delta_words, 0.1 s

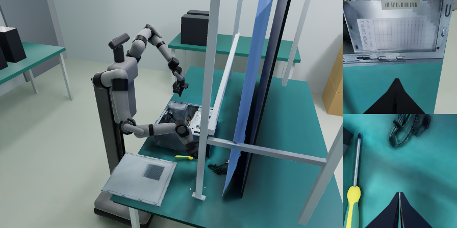R 149 1057 1092, 40 92 0, 12 -5 -99, 1. L 65 937 1615, -2 100 0, -94 -2 35, 0. Camera 1153, 0 56 83, 100 0 0

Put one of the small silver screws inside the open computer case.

R left 11 up 44 away 22 tipnear 2 ccw 9 tipleft 3 close 1 L right 0 tipaway 0
